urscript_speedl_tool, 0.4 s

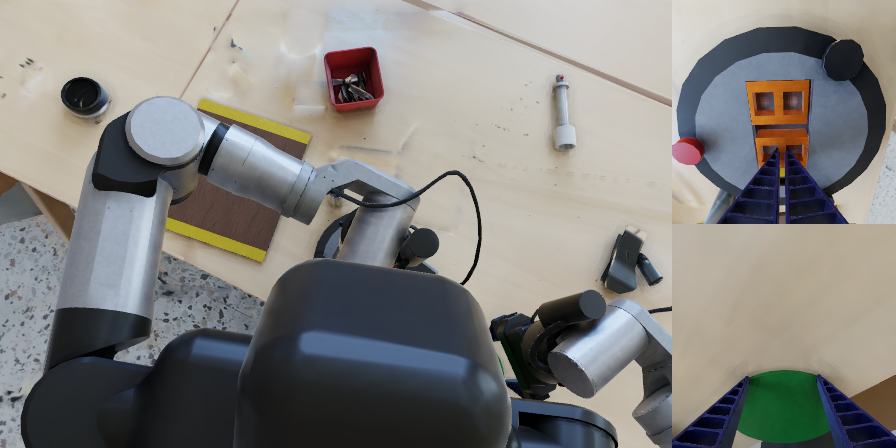R 272 969 -19, -12 99 -5, 37 0 -93, 70. L 41 938 147, 0 100 0, -50 1 -87, 7. Camera 983, 0 98 22, 100 0 0

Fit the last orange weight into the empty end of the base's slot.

speedl(in_tool([0.000, 0.000, 0.000, 0.00, 0.00, 0.00]), a=5) # right
rq_move(83) # right
speedl(in_tool([-0.009, 0.001, 0.001, 0.00, 0.00, 0.00]), a=5) # left
rq_move(206) # left
